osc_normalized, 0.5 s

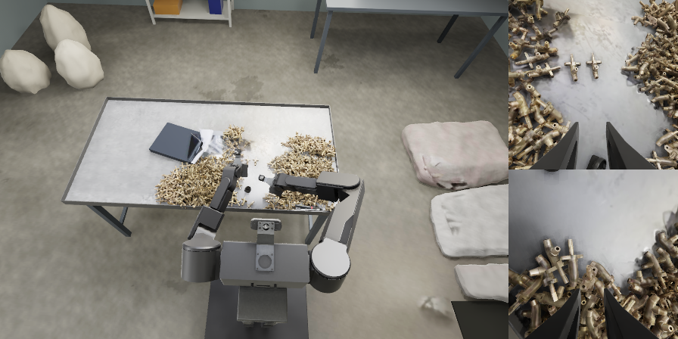R 475 -57 78, 27 13 -95, 92 -31 22, 21. L 563 111 127, 62 -30 -72, -19 -95 24, 25. Camera -194 29 1373, 52 2 -86, 5 -100 1

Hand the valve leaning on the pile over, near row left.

[0.010, 0.000, -0.047, 0.000, 0.000, 0.000, 0.56, -0.073, 0.039, -0.001, -0.096, -0.041, -0.048, 0.46]
